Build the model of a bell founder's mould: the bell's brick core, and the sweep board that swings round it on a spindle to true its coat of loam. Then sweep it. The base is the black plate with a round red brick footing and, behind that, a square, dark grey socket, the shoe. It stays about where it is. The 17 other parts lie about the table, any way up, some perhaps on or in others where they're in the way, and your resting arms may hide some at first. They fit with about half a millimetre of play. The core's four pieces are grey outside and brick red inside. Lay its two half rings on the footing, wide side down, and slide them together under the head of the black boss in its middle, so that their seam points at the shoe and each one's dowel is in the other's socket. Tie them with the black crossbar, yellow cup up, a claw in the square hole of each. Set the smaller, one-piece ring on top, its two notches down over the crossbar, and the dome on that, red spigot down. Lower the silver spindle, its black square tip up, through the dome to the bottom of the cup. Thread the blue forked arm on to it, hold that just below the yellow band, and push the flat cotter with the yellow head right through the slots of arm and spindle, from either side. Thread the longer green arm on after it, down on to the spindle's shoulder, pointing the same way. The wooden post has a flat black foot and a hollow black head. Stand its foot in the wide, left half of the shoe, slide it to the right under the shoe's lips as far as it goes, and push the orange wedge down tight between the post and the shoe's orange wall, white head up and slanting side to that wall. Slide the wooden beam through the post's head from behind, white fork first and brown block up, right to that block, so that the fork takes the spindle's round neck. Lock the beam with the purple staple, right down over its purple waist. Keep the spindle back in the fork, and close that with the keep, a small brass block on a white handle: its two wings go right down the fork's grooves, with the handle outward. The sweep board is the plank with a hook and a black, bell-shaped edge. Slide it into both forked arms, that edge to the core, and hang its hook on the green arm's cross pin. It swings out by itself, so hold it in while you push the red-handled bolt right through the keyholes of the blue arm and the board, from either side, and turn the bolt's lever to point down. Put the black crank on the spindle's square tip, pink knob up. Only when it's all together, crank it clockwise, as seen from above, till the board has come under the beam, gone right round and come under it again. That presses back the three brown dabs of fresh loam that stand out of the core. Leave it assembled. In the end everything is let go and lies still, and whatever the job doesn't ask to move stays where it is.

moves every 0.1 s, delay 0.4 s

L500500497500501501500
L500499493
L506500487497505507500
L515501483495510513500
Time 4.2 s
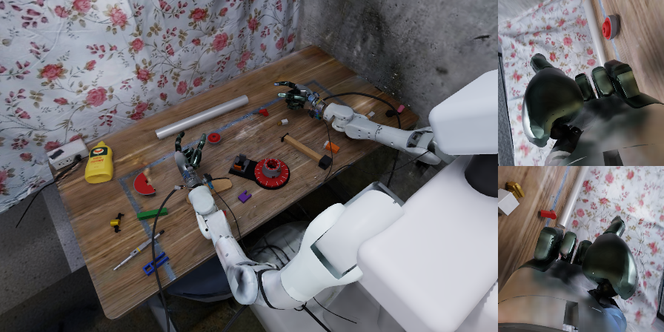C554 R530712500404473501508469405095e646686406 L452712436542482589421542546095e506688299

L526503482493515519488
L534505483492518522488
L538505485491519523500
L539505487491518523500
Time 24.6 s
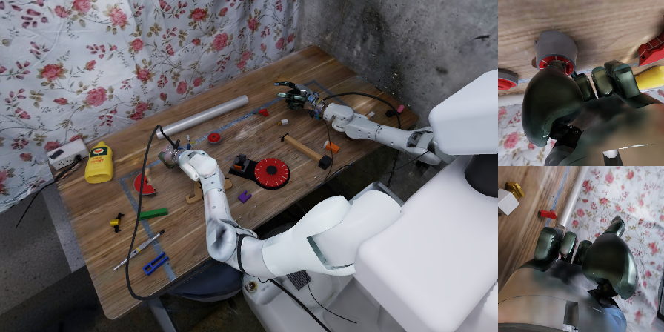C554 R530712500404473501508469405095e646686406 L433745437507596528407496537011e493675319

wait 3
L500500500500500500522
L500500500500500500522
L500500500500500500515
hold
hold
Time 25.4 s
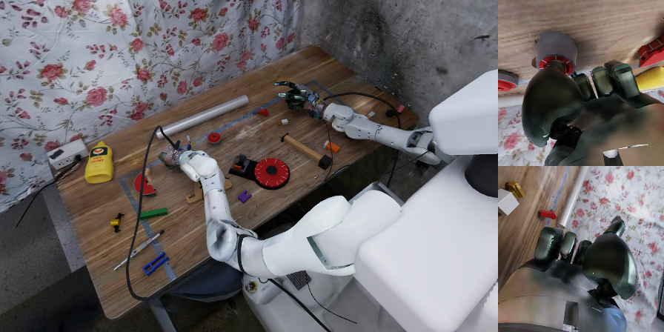C554 R530712500404473501508469405095e646686406 L433746437507596528407496537018e493675319

hold
hold
L499489498
L499478496
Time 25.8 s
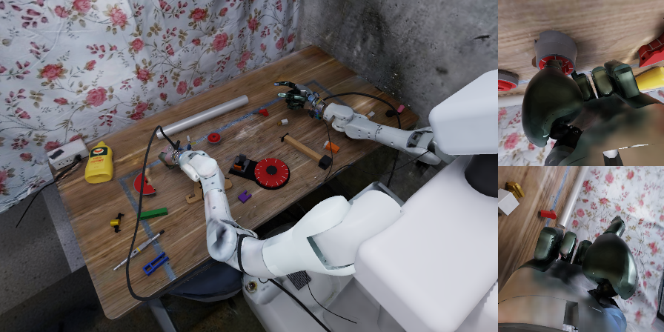C554 R530712500404473501508469405095e646686406 L434745437507596527407496538027e492675317

L496461493
L495451491
L497458488
L500470487500499500500
L510481468498495497500
L517482452498493495500
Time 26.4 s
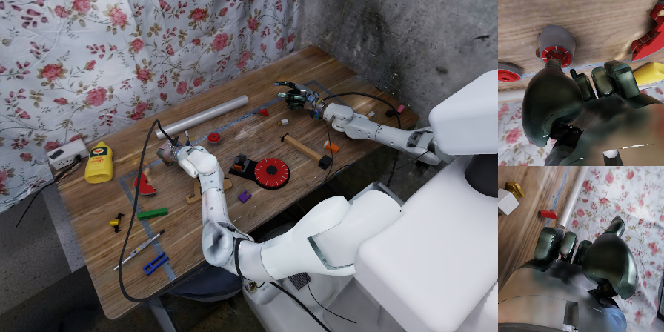C554 R530712500404473501508469405095e646686406 L433734435508596527407497538027e489673314

L523487442499492493524
L526494439498492492524
L528499438498492492513
L528500438498491492500
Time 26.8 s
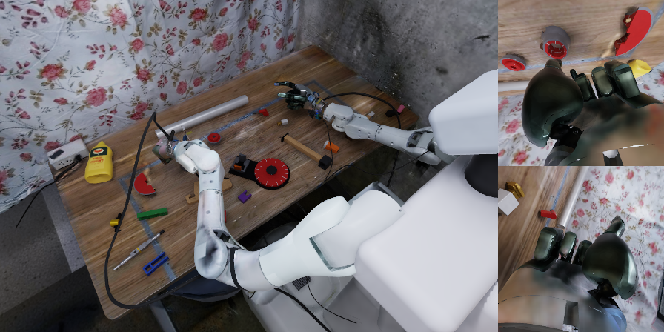C554 R530712500404473501508469405095e646686406 L436723424510596526405501532027e487671303

L528504438497491492500
L529505438497491492500
L529508439497491492500e523502457
L530510439498491492500e528504457
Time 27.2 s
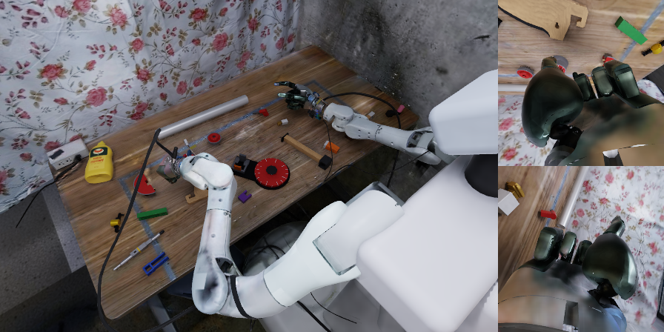C554 R530712500404473501508469405095e646686406 L447721401517595526403512520050e488670286

L532515439498491491500
L533517439497491491500
L527518452497493493500
L525521465498494493500
